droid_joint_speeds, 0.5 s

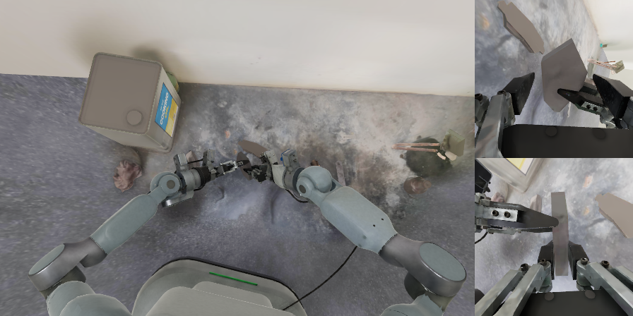R joints -14 53 -63 83 84 -28 -7, 402 35 142, 6 67 -74, 61 -61 -50, 17. L joints 64 -51 6 -88 -105 24 -1, 414 59 147, 47 -71 -52, 23 -47 85, 73. Camera 280 39 1268, 13 3 -99, 22 -97 0

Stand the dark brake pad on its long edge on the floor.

[-0.01, -0.01, 0.00, 0.03, 0.01, 0.00, 0.05, 1.00, 0.05, 0.12, -0.01, -0.10, -0.07, -0.02, -0.01, 0.27]
